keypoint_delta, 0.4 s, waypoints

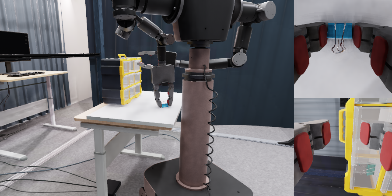R -55 44 1459, -96 -13 24, -13 99 1, 54. L 114 345 1262, 7 100 4, -97 8 -21, 52. Camera 355, 0 23 97, 100 0 0

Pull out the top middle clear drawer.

R522501493501503500501493500 L488500497486498498495504499
